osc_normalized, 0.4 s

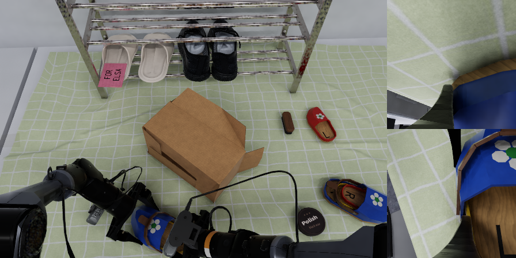R 171 90 38, 28 63 -73, 91 -41 -1, 64. L 210 165 22, -27 -56 -78, 91 -42 -1, 82. Camera 6 50 777, 54 -2 -84, -3 -100 0

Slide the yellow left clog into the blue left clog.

[0.000, -0.002, -0.001, -0.002, 0.005, -0.009, -0.56, 0.000, 0.002, -0.002, 0.000, 0.000, 0.000, 0.13]
